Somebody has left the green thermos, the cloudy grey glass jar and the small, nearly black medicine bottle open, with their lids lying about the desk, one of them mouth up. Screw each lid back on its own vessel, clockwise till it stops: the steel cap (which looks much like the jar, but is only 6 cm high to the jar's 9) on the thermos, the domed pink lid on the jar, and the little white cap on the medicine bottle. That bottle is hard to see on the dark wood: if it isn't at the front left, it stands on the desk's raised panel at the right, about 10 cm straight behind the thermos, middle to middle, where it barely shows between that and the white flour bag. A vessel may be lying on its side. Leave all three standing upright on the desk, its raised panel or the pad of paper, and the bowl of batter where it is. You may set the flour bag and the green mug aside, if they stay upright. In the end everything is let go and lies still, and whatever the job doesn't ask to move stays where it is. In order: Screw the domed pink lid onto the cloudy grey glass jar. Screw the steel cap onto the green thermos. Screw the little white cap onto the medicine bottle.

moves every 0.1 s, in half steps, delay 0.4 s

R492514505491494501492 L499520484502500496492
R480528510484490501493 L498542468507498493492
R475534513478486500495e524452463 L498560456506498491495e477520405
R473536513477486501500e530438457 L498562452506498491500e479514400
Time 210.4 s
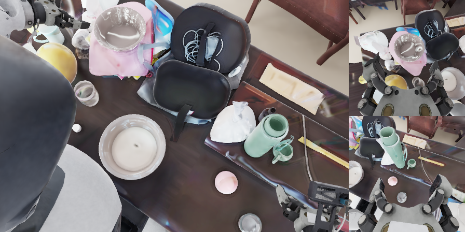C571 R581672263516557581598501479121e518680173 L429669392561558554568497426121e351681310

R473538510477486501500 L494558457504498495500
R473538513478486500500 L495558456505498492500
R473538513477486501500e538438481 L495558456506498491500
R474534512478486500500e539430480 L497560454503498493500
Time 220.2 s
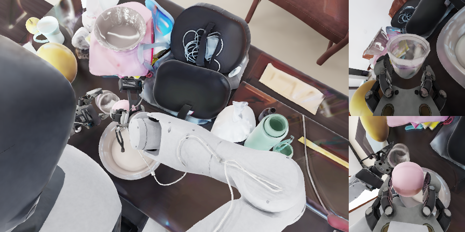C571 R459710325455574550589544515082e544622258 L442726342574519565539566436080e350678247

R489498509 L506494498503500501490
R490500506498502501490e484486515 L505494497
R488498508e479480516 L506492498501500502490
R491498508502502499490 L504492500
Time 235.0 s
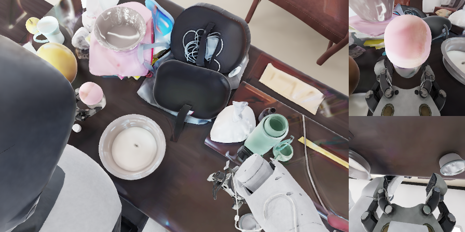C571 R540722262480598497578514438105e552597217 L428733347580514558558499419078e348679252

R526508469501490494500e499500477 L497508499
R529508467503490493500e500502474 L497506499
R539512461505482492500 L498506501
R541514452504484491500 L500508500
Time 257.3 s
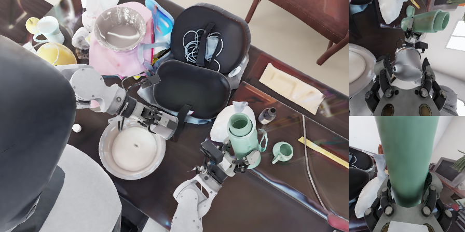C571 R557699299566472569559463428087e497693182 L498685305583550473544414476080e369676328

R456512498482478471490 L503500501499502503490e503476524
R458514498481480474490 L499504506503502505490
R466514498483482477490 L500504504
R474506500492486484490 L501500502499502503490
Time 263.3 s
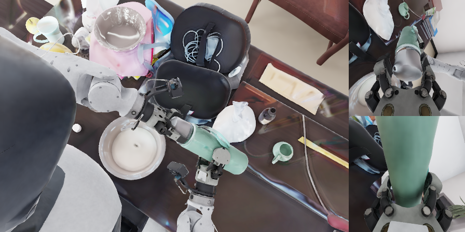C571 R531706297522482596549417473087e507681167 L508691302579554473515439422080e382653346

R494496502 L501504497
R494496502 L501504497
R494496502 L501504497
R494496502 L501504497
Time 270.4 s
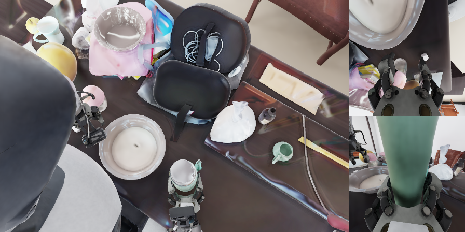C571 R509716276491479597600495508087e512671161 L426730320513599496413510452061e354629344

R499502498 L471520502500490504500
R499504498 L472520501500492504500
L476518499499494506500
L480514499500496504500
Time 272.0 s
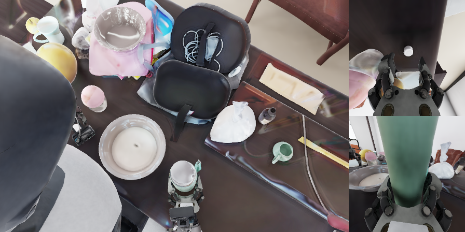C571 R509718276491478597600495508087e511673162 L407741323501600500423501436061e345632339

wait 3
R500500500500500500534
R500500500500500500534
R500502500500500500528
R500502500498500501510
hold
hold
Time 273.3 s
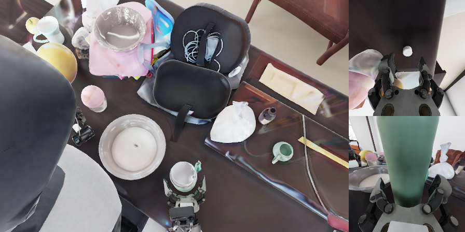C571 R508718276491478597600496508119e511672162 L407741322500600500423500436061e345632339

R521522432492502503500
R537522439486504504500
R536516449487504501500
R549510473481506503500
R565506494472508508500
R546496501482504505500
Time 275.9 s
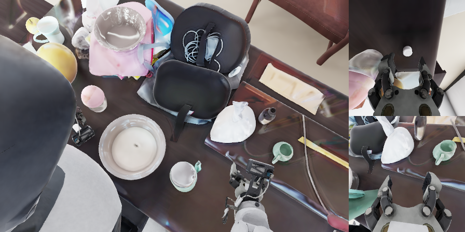C571 R560719282515558580595514472084e539641166 L407741322500600500423500436061e345632339

R531476559480504499500
R531474559480504499500
R528478563475506502500
R528476563478506500500
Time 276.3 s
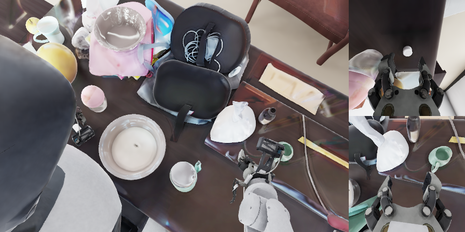C571 R566717292517571569592514463084e550634179 L407741322500600500423500436061e345632339

R527478564478504500500
R526482559478506502500
R526480559481506500500
R516488540490504499500
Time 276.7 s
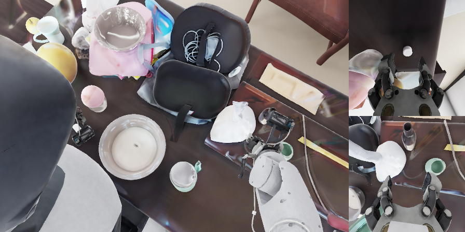C571 R572712303518581555589510456084e557622200 L407741322500600500423500436061e345632339

R513496532492502498500
R514502526489504502500
R514498529491504501500
R511500524493502500500
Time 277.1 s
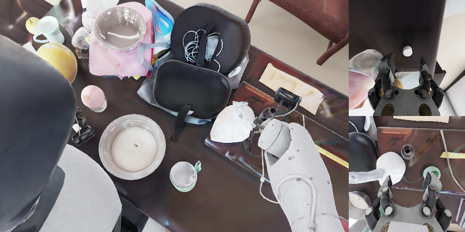C571 R577709314519589542587505451084e558616218 L407741322500600500423500436061e345632339

R507500519
R507500515496502500500
R508500512
R506500513497502499500
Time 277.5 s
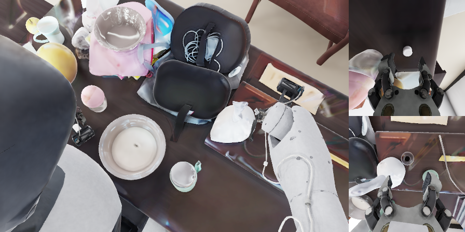C571 R580709319519592536586502449084e557615227 L407741322500600500423500436061e345632339

R505500511
R505500511496500500500
R505500508
R503498508
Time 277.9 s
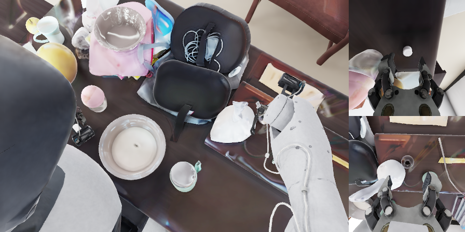C571 R581709321519593533585501448084e556615232 L407741322500600500423500436061e345632339

hold
hold
hold
hold
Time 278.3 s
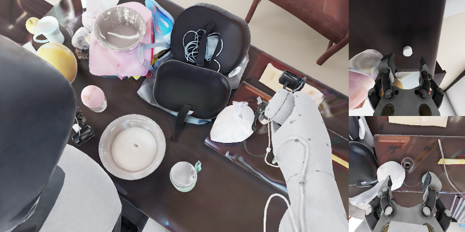C571 R582709323519593531585500448084e555615235 L407741322500600500423500436061e345632339

R503520505 L500508500
R508540512 L499518498
R506554513 L499524498
R506554513 L498526497
R505546511 L499522498
R504536510 L499520498
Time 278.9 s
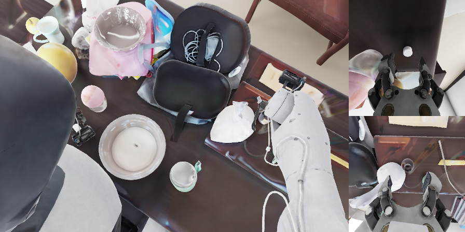C571 R582712324519593531585500448084e555617236 L407742322500600500423500436061e346632339

R504528510 L499518498
R503524508 L497516499
R503518505e491500520 L497512499
R503514505e490496518 L500512500
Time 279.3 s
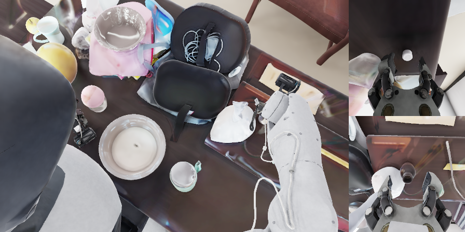C571 R584721326519593530585500448084e554622241 L407746322500600500423500436061e348634341

R506506501499500498460 L499508498500500500460
R503500501501500497460 L499504498500500500460
R502500499500500500460 L500502500500498500460
R499500498500500500460 L500502500500500500471
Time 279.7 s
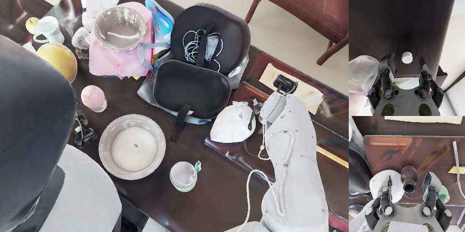C571 R584726328518593531585501447084e553625245 L407749322500600500423500436061e349635341

R502500499500500500460 L500502500500500500473
R502500499500500500460 L500502500500500500473
R502500499500500500460 L500500500500500500473
R501470497 L507472500499498498490
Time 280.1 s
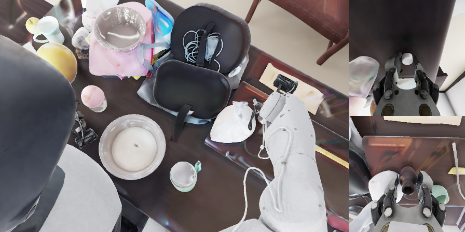C571 R584726328519593531585500448049e552624246 L407749322500600500424500435028e350636341

R500440496 L513444499499496498490
R489424469499492491490 L551430494495482496490
R477428434496484486490 L582430488490472492490
R469450425495484489490 L588442489492476491490e527504516
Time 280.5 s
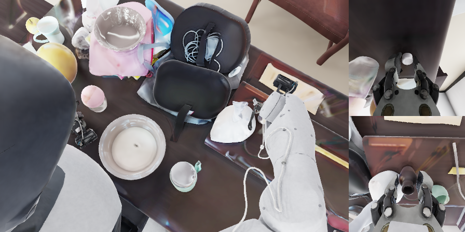C571 R584726328518593530585500448049e552623245 L407749321500600499424500435028e350635341

R472466435496486490490 L573454491493480493490e525508513
R472476437496486490490 L567462486491480494490
R482484461498492494490 L542476495497488495490
R478490462500490496490 L544476498497488495490
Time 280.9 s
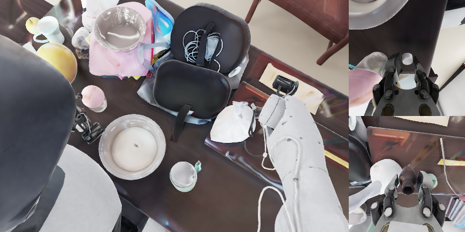C571 R581713319522593529588493454049e554613235 L417736319503600494434497425028e351633342

R471494447498484494490 L554470492492482495490
R462498434497482495490 L568464492493480493490
R478496462498490497490 L543478496497488495490
R472506471501488502490 L541476497496488498490
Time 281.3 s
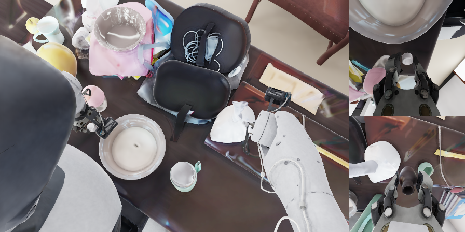C571 R576709308526592529591487462049e555607224 L428729316507599490444495417028e356634345

R461516461501482502490 L554470496493480497490
R449528447498480504490 L571462495493480493490e534512509
R469516470499486503490e503516465 L543476496495488496490e517512504
R469522477502486506490e504522469 L543478496495486496490
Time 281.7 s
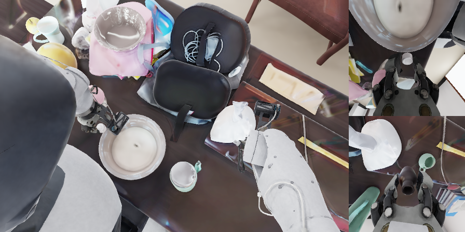C571 R571709299526592529594483471049e555605216 L437725315512598486453494412028e361634347

R459534476502482511490 L554472496492480495490
R450548466499480513490 L566464496491480494490
R470530479500488507490 L542476499495488496490
R471530481500490507490 L543474501497488495490
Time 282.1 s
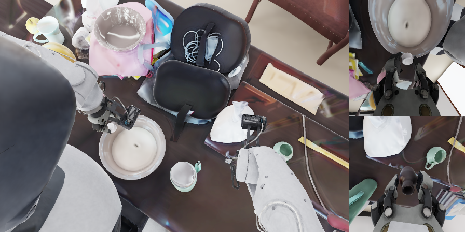C571 R563713291520592532598484484049e556607208 L449719313516597483466489407028e367635349

R466536484501486509490 L557468499495480496490
R458546475500484512490 L569462501494478494490
R475528483500490507490 L543474501495488496490
R481524486499494506490 L543474504495488496490e522512500
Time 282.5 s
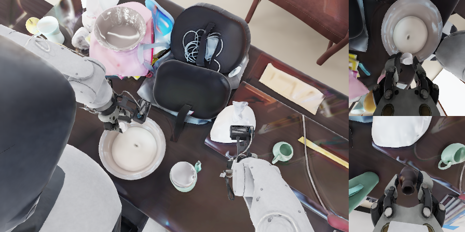C571 R555720287510593534599491496049e557611205 L459713312521596480477485404028e373636350

R480526491500492504490 L555468505492480495490e529514501
R480532487500492504490 L568462502491478494490
R487520491499494503490 L542476502495488496490
R493516493 L543476504495488496490
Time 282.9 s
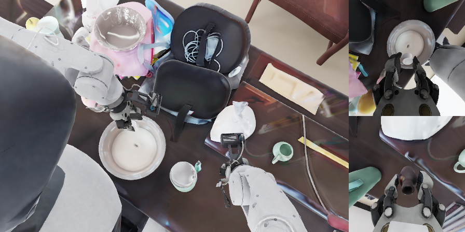C571 R549727283502594535600496505049e557613205 L469708313526594480489482402028e379637351

R493518497501496502490 L555468508495480496490
R493522497 L566460507494478494490
R496514498 L543472504495488496490
R498510501 L544474505495488496490
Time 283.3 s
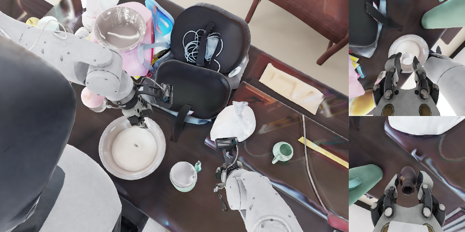C571 R546732281498593535600499509049e558615206 L479702313531593479501477403028e385638351

R500510504 L555470508494482494490
R501512502 L559464507494482494490
R501510502 L544474505495486496490
R501506502 L537484502498488497490e525512494
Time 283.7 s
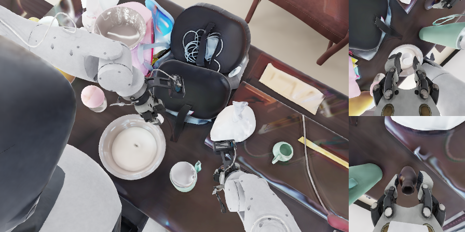C571 R544735280496593536599500510049e558617207 L488697314535591479511474404028e391638351

R501504502 L534490502496490498490
R502502503 L529494498496492498490
R502502503 L524494501496494498490
R502502503 L521494499497496499490
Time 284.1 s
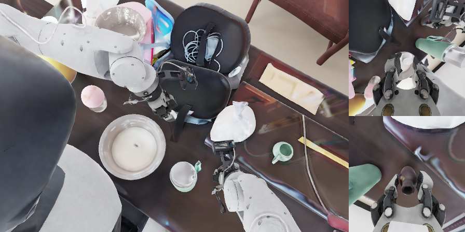C571 R544737280496593536599500511049e558618209 L499691316541589481523470408028e398639350

L517496501499496498490
L513496499499496498490
R499500503 L513496501
L512496500497496499490
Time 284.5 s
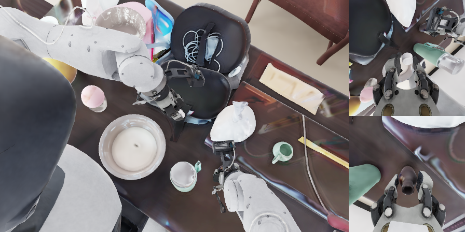C571 R545738280496593536599500511049e559618209 L505690316543588481527467410028e402641349

R501502502 L512496500
L510496501
L507498500
L503498501
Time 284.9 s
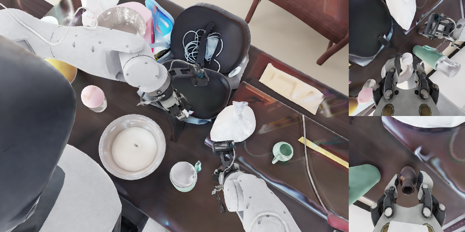C571 R545738281496593536599500511049e559618209 L507690316543588481529467410028e404641348

hold
hold
hold
hold
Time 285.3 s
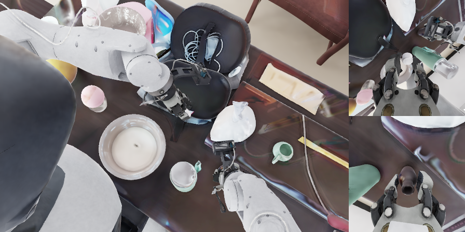C571 R545738281496593536599500511049e559618210 L509690316544588481531466411028e405641348

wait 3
R500502500
R500506500
R500506500498498501536
R500502500498500501536
R500500500500500500530
R499502498500500500512
hold
hold
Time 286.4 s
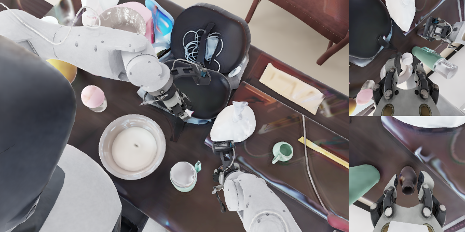C571 R545739281496593536599500511062e559619210 L509690316544588481530466411028e405641348

hold
hold
R501470487
R502442477
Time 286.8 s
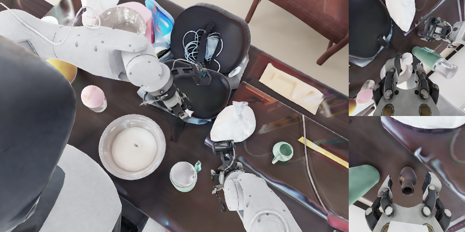C571 R545739281496593536599500511083e559619210 L509690316544588481530466411028e405641348

R504430476513500501500
R507432474523500502500
R504490488529504505500
R505540511538502504500e483580433
R502544499522502505500e490564459
R499544491521504508500
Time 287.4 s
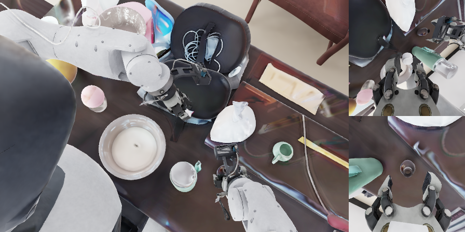C571 R545729275495592539599500513083e556617197 L509690316544588481530466411028e405641348

R501540502534502505500
R500538488518504505500
R499526487519502507500
R501518494534500505500
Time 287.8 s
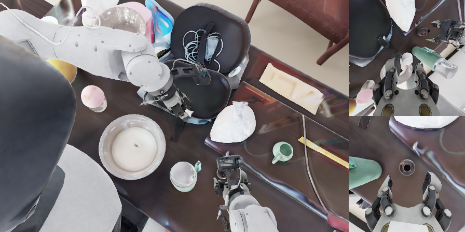C571 R546733276493581558599499513083e552627183 L509690316544588481530466411028e405641348

R500526478535504506500
R498520478536504508500
R499512477535504506500
R502508477535506506500
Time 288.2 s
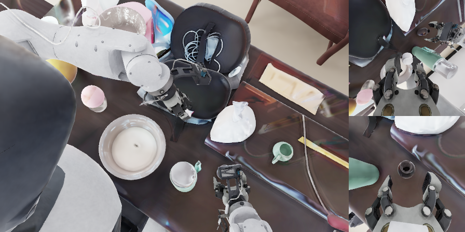C571 R546738276491567573599500513083e549636177 L509690316544588481530466411028e405641348

R500506486521504503500
R502506489518502503500
R500496493525500503500
R502504489521504503500
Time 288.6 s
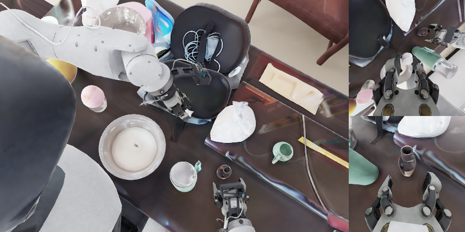C571 R546740272489544589599500512083e542647171 L509690316544588481530466411028e405641348

R500504500518504503500
R500504507518502503500
R500504512521502503500
R499504510515502502500
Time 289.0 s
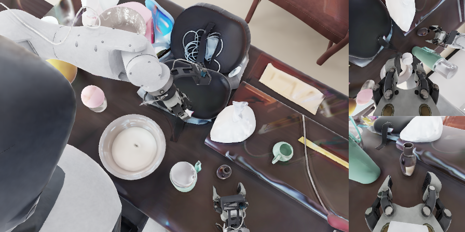C571 R546740270489529595599501511083e537656168 L509690316544588481530466411028e405641348

R500504507506502501500
hold
hold
hold
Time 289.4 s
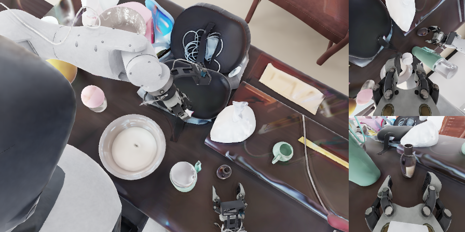C571 R545740270490516598599501510083e532664169 L509690316544588481530466411028e405641348

hold
R499506517
R497510533
R496508543
R496508543
R498506537
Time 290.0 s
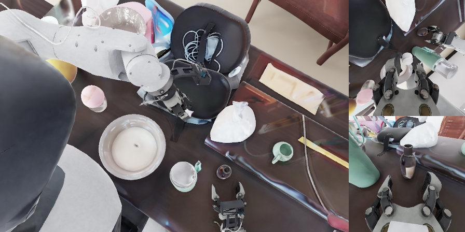C571 R545740271490514599600501510083e531666169 L509690316544588481530466411028e405641348

R498504530
R500504522
R499504517
R499502510502500499460
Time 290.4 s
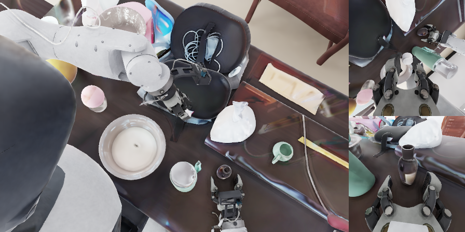C571 R545743279490515598600501510083e529671173 L509690316544588481530466411028e405641348

R498500504502500499460
R500500500500500500460
R500500500500500500460
R500500500500500500460
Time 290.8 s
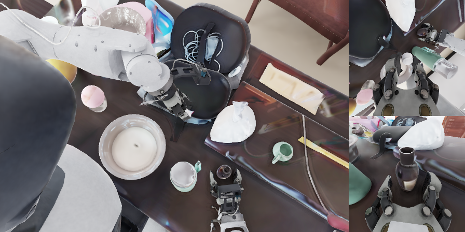C571 R545744283491514599600501509083e529674175 L509690316544588481530466411028e405641348

R500500500500500500460
R500500500500500500460
R499470503 L511488498499498506490
R500442504499498498490 L519478497499498513490
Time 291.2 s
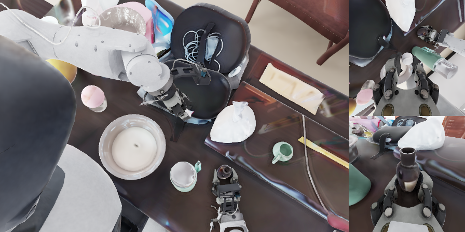C571 R544744284491514599600501509049e528674175 L509690316544588481530466411028e405641348

R501428521497494488490 L527470494498500515490
R503434534493494478490 L528472496499502517490
R500440538494494480490 L527476497501502516490
R500442540493494478490 L538478492502500511490
